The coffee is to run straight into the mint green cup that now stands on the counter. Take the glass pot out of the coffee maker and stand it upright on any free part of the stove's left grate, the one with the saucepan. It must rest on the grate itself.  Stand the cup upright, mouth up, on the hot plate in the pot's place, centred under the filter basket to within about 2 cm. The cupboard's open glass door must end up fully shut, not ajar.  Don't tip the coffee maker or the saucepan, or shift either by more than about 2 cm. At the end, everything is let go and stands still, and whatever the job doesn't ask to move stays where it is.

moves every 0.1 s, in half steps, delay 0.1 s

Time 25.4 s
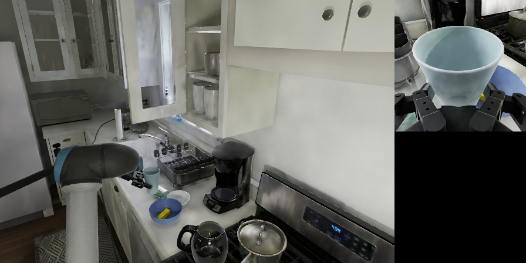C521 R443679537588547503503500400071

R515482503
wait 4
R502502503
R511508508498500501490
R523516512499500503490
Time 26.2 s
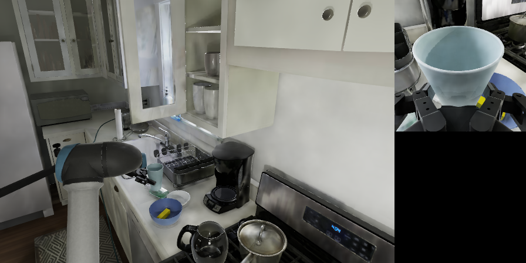C521 R446677537588547503503500400071

R538524518498498505490
R551532522499496507490
R562538525498496508490
R571542525497494506490
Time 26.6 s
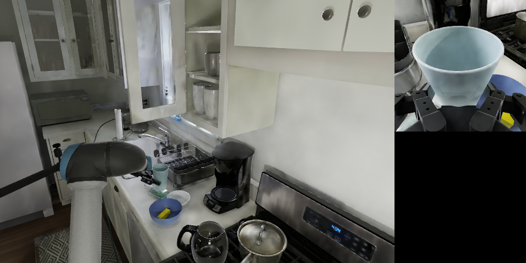C521 R455681541586551505505500400071

R580542524497492506490
R588540522498490505490
R593538519498492505490
R596536513499490503490
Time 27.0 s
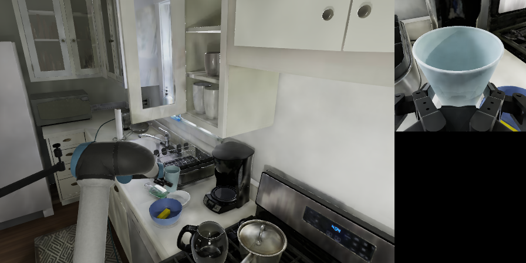C521 R470686546584554509511501401071

R598532507500490500490
R597526501499488498490
R594522496498488497490
R589518492500488496490
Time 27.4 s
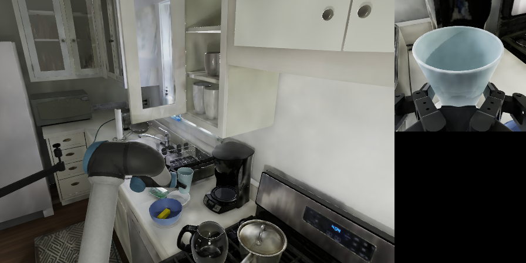C521 R488689547584553516518501402071

R583516488501490493490
R575512486499492494490
R564510483499494494490
R550508483499494494490
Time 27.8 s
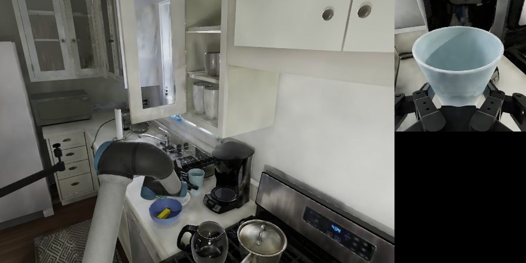C521 R502690544585549521523501403071

R536508487500496496490
R523510492
R510510497
R502510499
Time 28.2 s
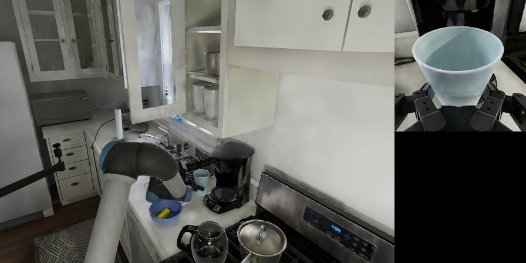C521 R507689543585547522525501403071

R500510500
R500510500
R500510500
R500506500
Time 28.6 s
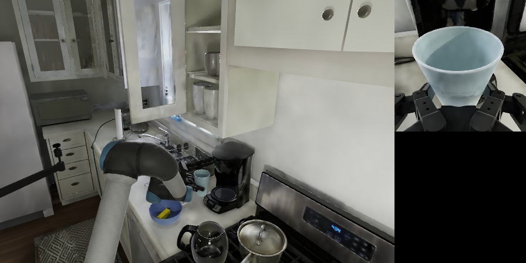C521 R507690543585547522525501403071

hold
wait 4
R537504514
R626510542
R708514558
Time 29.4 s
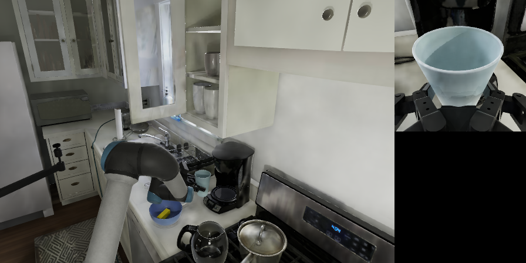C521 R515692545585547522525500403071

R699512545
R607506520
R530500504
hold
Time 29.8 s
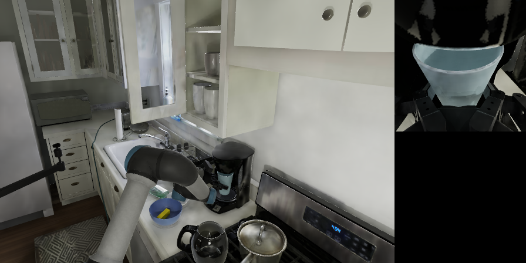C521 R540693551585547522525500403071

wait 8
R498500501
R498502501
R498504501
R500506500
R500508500
R498510501
R498512501
R500512500
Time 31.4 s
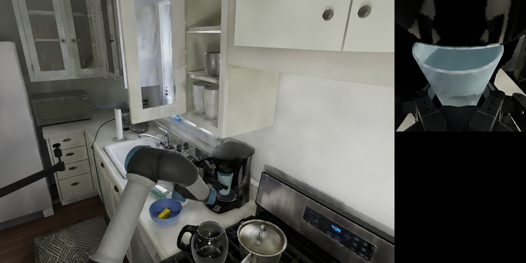C521 R540694551585547522525501403071

R500512500
R500512500
R500512500
R500510500
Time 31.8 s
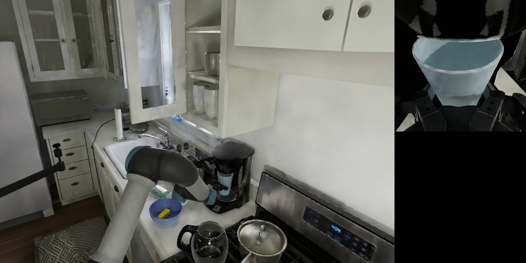C521 R540695551585547522525501403071

R500508500
R500506500
R500506500
R500504500
hold
